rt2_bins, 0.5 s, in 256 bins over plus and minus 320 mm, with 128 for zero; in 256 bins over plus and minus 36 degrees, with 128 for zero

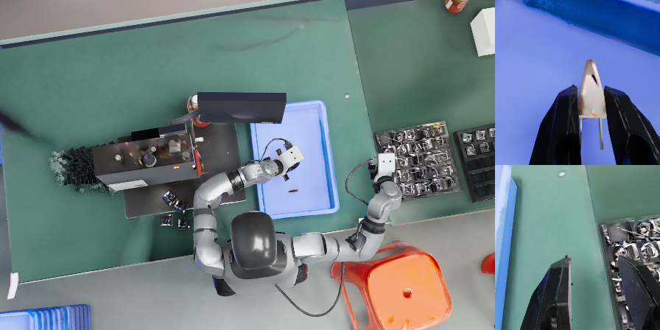R 240 -408 149, 76 -6 -65, -8 -100 0, 35. L 289 -165 77, 26 -67 -70, -93 -36 -1, 19. Camera -73 42 2013, 19 -3 -98, -14 -99 0

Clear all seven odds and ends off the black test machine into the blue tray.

0 128 128 128 128 128 128 140 132 122 112 127 130 129 255
